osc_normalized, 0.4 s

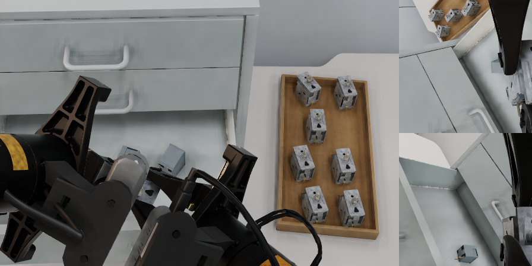R 293 33 282, 74 62 -26, 60 -43 67, 26. L 308 73 297, 51 -45 -74, -59 45 -67, 2. Camera -1 -3 765, 60 -1 -80, -1 -100 1

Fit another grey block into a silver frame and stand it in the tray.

[0.002, -0.002, -0.004, 0.000, 0.000, 0.000, 1.00, -0.003, 0.049, 0.022, 0.000, 0.000, 0.000, 0.97]
